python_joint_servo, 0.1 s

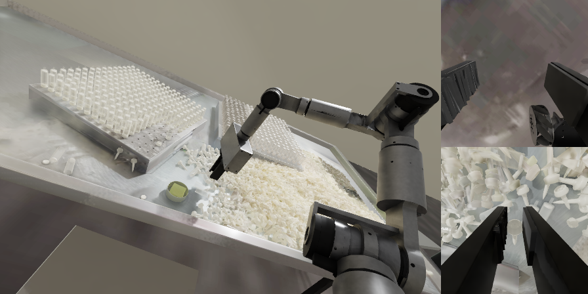R joints 109 33 -86 -88 126 70 149, 628 -500 66, 10 6 -99, -83 56 -5, 17. L joints 70 101 -101 -79 12 44 -17, 448 444 -427, 31 0 -95, -3 -100 -1, 72. Base. Head -46 41. Camera 322 -22 478, 50 -71 -49, -59 -69 41
right.servo_j([1.907, 0.573, -1.497, -1.528, 2.194, 1.217, 2.601])
right.gripper.move(0.017)
left.servo_j([1.215, 1.760, -1.762, -1.387, 0.212, 0.759, -0.295])
left.gripper.move(0.072)
base.move(0.000, 0.000, 0.000)
head.move(-0.800, 0.716)

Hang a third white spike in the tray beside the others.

right.servo_j([1.857, 0.624, -1.447, -1.512, 2.204, 1.225, 2.593])
right.gripper.move(0.011)
base.move(0.000, 0.000, 0.002)
head.move(-0.799, 0.714)
